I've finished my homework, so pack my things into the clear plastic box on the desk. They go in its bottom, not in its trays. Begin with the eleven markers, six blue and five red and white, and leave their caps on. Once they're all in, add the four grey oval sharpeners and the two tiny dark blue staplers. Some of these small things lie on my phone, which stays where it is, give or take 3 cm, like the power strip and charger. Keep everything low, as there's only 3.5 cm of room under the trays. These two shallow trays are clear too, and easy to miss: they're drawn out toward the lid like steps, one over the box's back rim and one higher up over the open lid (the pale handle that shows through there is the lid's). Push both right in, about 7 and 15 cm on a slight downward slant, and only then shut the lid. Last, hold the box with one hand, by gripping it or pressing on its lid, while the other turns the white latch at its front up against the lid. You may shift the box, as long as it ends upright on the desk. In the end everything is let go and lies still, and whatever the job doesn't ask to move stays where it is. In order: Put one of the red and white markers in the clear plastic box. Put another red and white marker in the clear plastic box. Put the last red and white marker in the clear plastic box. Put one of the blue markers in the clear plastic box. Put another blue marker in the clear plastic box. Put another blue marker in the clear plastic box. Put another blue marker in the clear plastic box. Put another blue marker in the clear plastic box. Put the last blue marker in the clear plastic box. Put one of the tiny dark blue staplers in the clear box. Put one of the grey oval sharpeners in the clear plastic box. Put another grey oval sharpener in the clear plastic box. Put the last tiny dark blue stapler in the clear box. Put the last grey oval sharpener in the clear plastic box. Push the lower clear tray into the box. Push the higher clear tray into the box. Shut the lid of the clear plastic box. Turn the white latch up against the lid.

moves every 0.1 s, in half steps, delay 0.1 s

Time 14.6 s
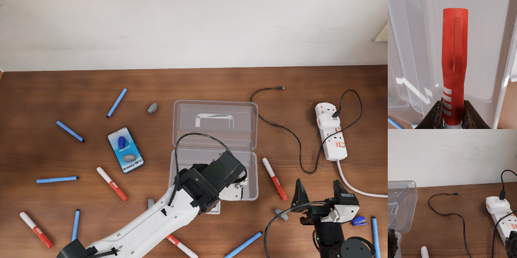C563 R573674298500506600600504500091 L504690303499591543492542410015

L508492506
L504496504
hold
hold
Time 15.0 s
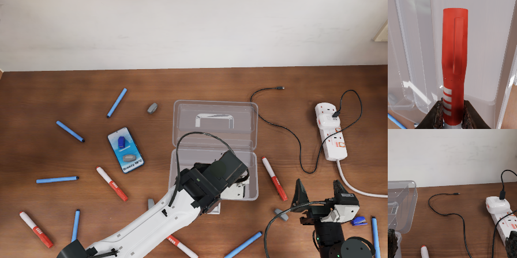C563 R573674298500506600600504500091 L505689304500590544493544411015

hold
L500526508
L501552516498498500490
L491586518494498504490
L477614513490498509490
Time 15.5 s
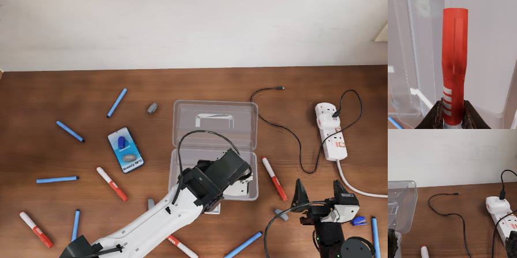C563 R573674298500506600600504500091 L508691308504588548495548412015

L467610514488498509490
L465596512488500509490
L468578510490502509490
L470572508490504507490
